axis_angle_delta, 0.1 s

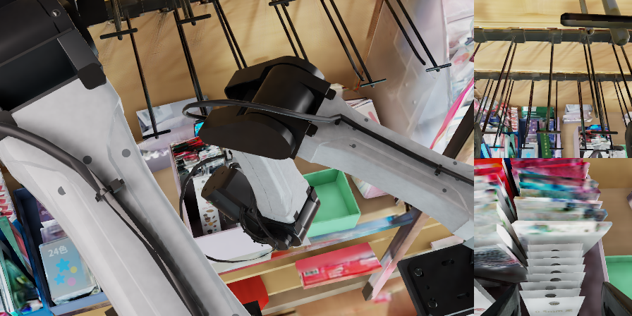R 319 17 237, 73 -4 -68, -3 -100 3, 57. L 278 242 825, 84 2 -54, 2 -100 1, 98. Camera -146 162 1227, 46 -13 -88, -27 -96 0

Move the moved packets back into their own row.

right position: -0.1 0.4 -0.1; rotation: 0.71 0.36 0.60 1.4; gripper: 5.8
left position: 0.0 0.0 0.0; rotation: 0.22 -0.92 -0.31 0.1; gripper: 9.8
